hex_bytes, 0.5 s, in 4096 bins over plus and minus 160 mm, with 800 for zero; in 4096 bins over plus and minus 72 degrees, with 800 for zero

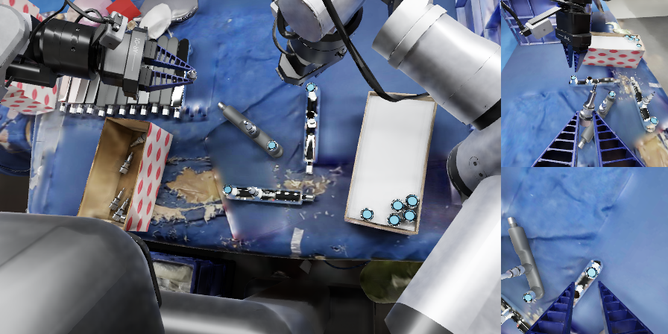R -72 618 316, -29 95 15, 84 17 51, 33. L -271 516 301, 87 47 -11, -11 -1 -99, 20. Camera 707, -28 93 22, 96 29 0

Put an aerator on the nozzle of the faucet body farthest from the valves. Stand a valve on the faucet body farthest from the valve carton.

91A59869186699F6BAAD5800800800800800800FFF
